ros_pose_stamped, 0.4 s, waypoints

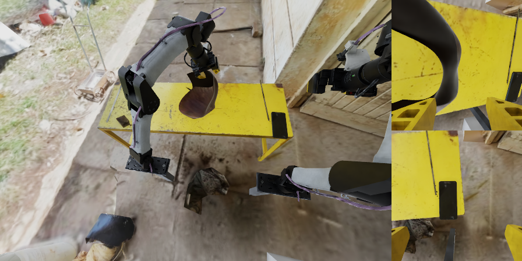R 279 -352 298, 44 0 -90, 2 -100 0, 94. L 403 57 217, 22 -32 -92, 16 -92 36, 49. Camera -116 -9 707, 42 15 -90, 17 -98 -8
right_pose: {position: {x: 0.2787, y: -0.3523, z: 0.2981}, orientation: {x: -0.974, y: -0.008, z: -0.225, w: 0.000}}
right_gripper: {position: 0.0944}
left_pose: {position: {x: 0.4032, y: 0.0572, z: 0.2172}, orientation: {x: 0.975, y: 0.099, z: 0.094, w: 0.176}}
left_gripper: {position: 0.0486}

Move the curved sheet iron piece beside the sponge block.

left_pose: {position: {x: 0.4097, y: 0.0421, z: 0.1634}, orientation: {x: 0.978, y: 0.080, z: 0.081, w: 0.176}}
left_gripper: {position: 0.0401}
